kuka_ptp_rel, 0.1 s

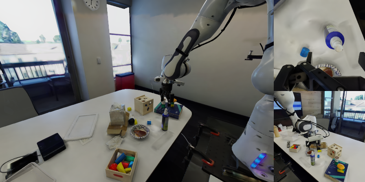R joints -35 18 14 -139 -11 156 -72, 464 -161 228, 0 -1 -100, -86 51 -1, 81. Camera 159 533 617, 60 -72 -36, -77 -63 -2

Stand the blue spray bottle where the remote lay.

PTP_REL {A1 -0.11, A2 -0.98, A3 0.22, A4 -0.12, A5 1.02, A6 -0.68, A7 -0.73}
GRIP(87.6)
